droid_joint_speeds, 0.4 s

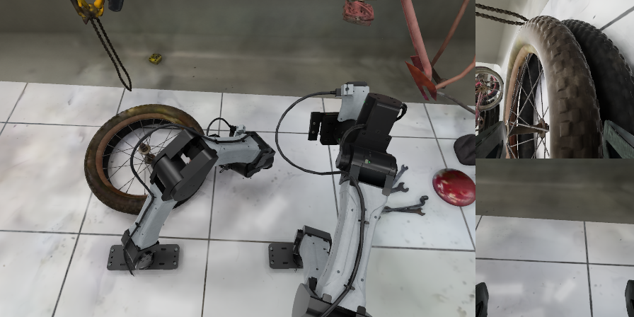R joints -19 50 66 -49 -16 -11, 268 -272 330, 85 1 -52, 1 -100 1, 98. L joints -53 127 86 -77 -67 -46, 328 56 103, 62 70 -35, -1 -44 -90, 68. Camera -140 -39 867, 48 0 -88, -1 -100 0

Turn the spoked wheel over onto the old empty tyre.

[0.00, 0.00, 0.00, 0.00, 0.00, 0.00, 0.00, -0.27, -0.19, 0.04, -0.01, -0.06, 0.25, 0.22]
